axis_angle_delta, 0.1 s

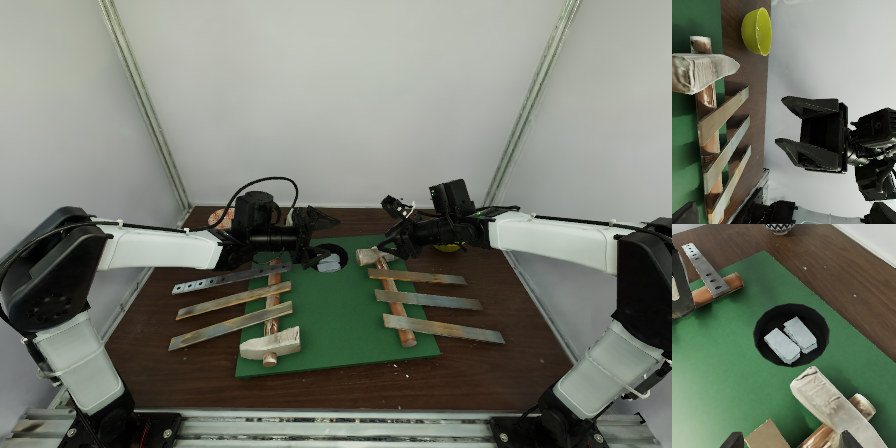R 362 -120 182, 37 74 -56, 88 -47 -4, 46. L 335 19 212, 30 -92 -24, 6 -23 97, 88. Camera -167 7 665, 77 0 -63, 1 -100 1

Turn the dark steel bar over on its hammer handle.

right position: -1.8 3.4 -1.0; rotation: 0.34 -0.10 0.94 8.5; gripper: 4.6
left position: 0.1 3.9 2.2; rotation: 0.02 0.24 0.97 5.2; gripper: 8.8
